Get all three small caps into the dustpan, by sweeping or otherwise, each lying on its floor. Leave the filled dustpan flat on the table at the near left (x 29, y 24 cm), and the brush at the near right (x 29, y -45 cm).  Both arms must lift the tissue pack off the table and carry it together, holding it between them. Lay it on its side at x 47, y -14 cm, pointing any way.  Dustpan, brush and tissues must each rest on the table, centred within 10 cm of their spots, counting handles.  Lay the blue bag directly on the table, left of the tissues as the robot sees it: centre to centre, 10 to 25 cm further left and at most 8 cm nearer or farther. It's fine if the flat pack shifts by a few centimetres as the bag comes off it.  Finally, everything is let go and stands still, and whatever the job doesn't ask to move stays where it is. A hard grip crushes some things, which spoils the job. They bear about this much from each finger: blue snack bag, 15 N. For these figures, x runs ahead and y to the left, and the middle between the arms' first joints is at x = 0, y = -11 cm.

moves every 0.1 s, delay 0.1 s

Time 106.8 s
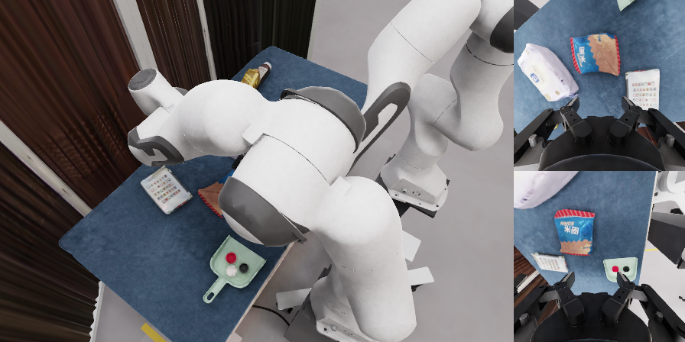C557 R490695356464592485568515428085e602573385 L451697394517598513419521445085e510583304

R499502500 L501502500
hold
hold
hold
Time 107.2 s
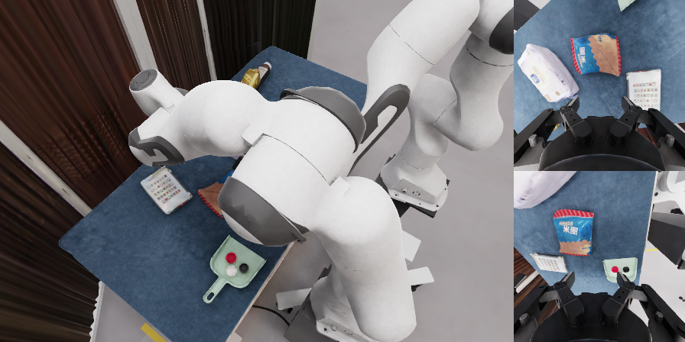C557 R490696355464592486568515428085e602574385 L452697394517598513419522445085e510583304

hold
hold
hold
hold
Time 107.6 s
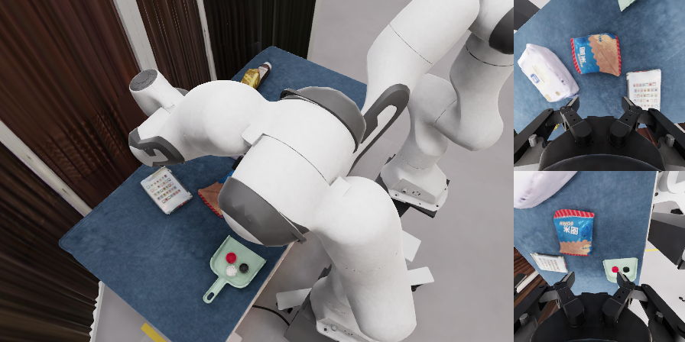C557 R490696355464592486568515428085e602574385 L452697394517598513419522445085e510583304

hold
hold
hold
hold
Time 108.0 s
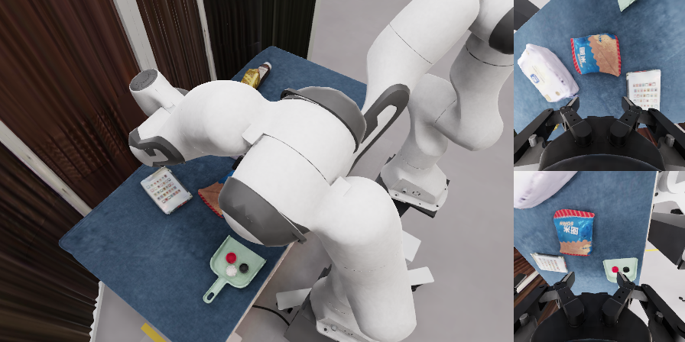C557 R490696355464592486568515428085e602574385 L452697394517598513419522445085e510583304

hold
hold
hold
